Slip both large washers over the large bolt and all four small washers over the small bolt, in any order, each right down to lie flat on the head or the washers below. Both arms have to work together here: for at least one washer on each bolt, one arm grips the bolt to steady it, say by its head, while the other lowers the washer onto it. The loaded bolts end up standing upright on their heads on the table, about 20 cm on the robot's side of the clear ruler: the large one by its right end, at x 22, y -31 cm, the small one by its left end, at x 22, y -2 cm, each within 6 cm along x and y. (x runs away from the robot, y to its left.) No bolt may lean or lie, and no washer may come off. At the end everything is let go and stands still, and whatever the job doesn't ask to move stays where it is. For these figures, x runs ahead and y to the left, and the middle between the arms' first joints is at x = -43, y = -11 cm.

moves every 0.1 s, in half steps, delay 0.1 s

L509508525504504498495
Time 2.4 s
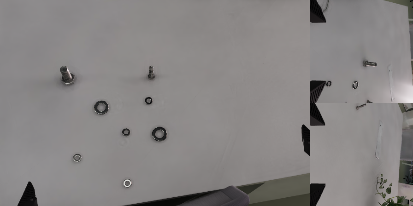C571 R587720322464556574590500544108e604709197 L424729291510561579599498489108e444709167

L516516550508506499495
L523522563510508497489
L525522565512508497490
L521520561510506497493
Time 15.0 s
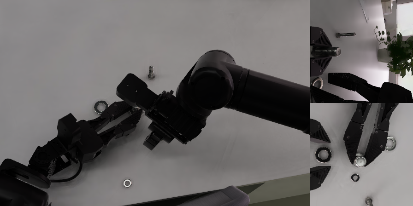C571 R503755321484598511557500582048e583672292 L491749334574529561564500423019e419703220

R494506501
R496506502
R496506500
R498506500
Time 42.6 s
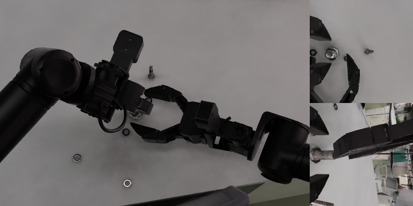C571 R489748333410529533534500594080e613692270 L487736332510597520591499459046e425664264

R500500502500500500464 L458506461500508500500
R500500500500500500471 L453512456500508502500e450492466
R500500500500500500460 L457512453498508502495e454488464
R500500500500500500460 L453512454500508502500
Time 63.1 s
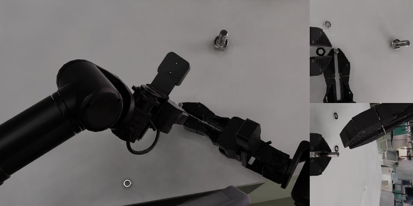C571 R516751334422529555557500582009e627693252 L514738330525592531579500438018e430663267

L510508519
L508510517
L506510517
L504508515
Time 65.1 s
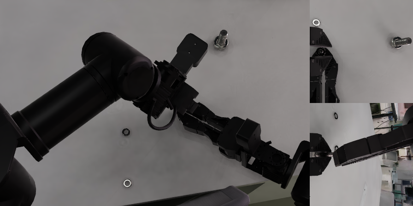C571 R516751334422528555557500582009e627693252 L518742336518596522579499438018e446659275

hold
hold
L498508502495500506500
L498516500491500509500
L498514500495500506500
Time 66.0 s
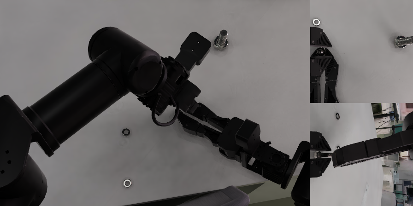C571 R516753333422530555557500582033e627693252 L518744336515597519578500438018e450658276

R499490506502500502539 L498504500
R499492506502500502527 L498504500
R500494504500500500516 L498506500
R500496504500500500506 L498518500
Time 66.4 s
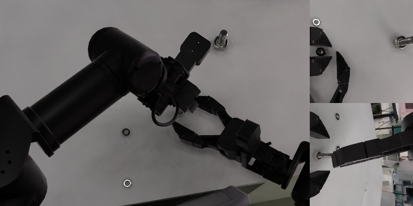C571 R516752333422530555557500582071e627693252 L518744336515597519578500438018e450659276

R500494504 L498528498
R500498502 L500526496
R500500502 L500522498
L500518500
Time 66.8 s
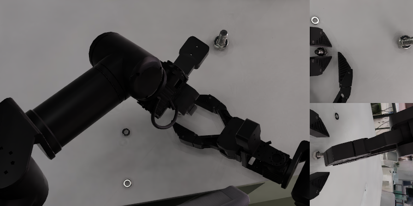C571 R516752334422529555557500582072e627693253 L518749336515597519579500438018e450661275

L500516498
L502514498
L502514500
L500512500
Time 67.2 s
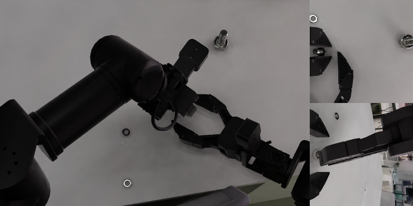C571 R516752334422529555557500582072e627693253 L518752336515597519579500438018e451662275

L500508500
L500508500
L500506500
L500502498
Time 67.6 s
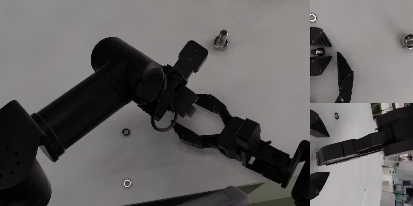C571 R516752334422529555557500582072e627693253 L517753336515597519579500438018e451663275

hold
hold
R500496500 L502500500500500500514
R500494500 L502500500500500500514
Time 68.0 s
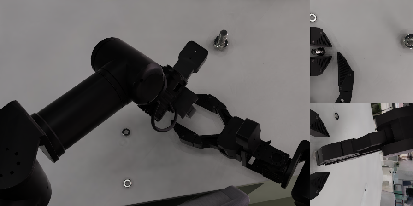C571 R516752334422529555557500582072e627693253 L518753336515597519579500438020e451663275

R500496498 L502496500500500500511
L500494500500500500505
L500466500
L500436502
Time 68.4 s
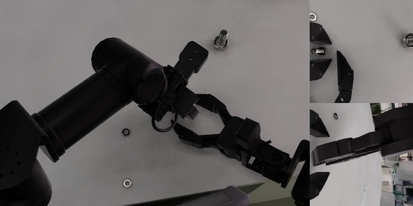C571 R515751334421529555557500582072e628693253 L518752335514597518578500438031e451661275

L499422510
L485434490
L471444469500498500500
L477466475
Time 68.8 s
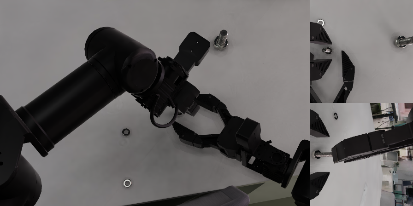C571 R516751334422529555557500582072e628693253 L515738332514597518579500439031e444658274

R500500500500500500462 L477492471
R500500500500500500462 L467512454500500502500
R500500500500500500470 L462522447
R500500500500500500460 L466522444498498500500
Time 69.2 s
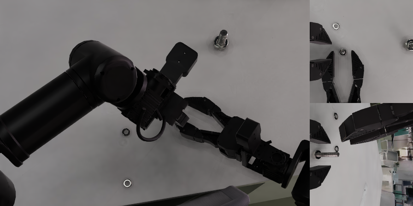C571 R516751334422529555557500582033e628693253 L508739323514597518580500440031e434660270

R500500500500500500462 L461524441
R500500500500500500473 L462524443
R500500500500500500491 L464522444498500502500
R500500500500500500491 L462522441
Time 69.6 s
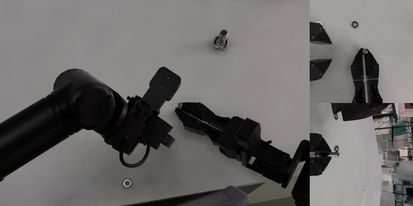C571 R516751334422529555557500582009e628693253 L501743314513598518580500441031e425663264

R500500500500500500491 L462524443
L462524443498498502500
L462522445
L466520448
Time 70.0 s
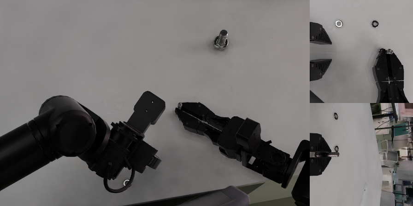C571 R516751334422529555557500582009e628693253 L493748303512598517581500442031e416666257

L478514467
L483510474
L483510474498498500500
L483512474
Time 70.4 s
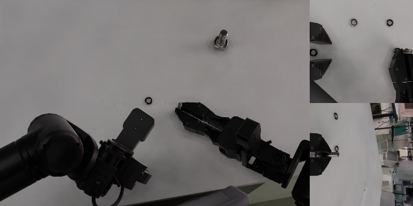C571 R516751334422529555557500582009e628693253 L489750296512598516581500442031e411667251

L486510478
L486508482
L490506485
L491504489
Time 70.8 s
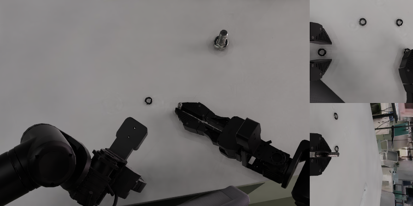C571 R516751334422529555557500582009e628693253 L486751293512598516582500442031e408667248

L493504489
L491506489
L493506489
L495504491
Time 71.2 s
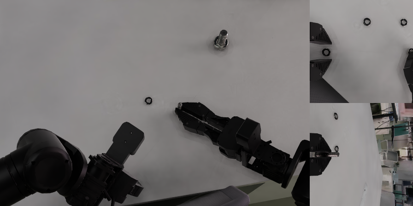C571 R516751334422529555557500582009e628693253 L485752291512598516582500442031e407668246

L498502496
hold
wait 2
L500506502
L504510504
